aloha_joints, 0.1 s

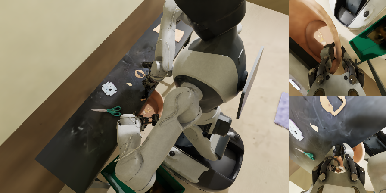R joints 16 -91 -24 -114 154 6 -74, 271 61 32, 36 5 -93, -73 -61 -31, 16. L joints 27 -4 13 -123 129 -30 27, 167 244 -61, -12 -48 -87, -56 75 -34, 15. Camera -25 559 996, 25 -40 -88, -85 -53 0
[0.475, -0.073, 0.222, -2.143, 2.251, -0.528, 0.467, 0.12, 0.276, -1.587, -0.425, -1.987, 2.684, 0.098, -1.289, 0.14]

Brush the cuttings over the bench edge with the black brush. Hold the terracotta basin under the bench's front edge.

[0.475, -0.073, 0.222, -2.143, 2.251, -0.528, 0.467, 0.00, 0.281, -1.597, -0.384, -1.999, 2.727, 0.104, -1.299, 0.00]
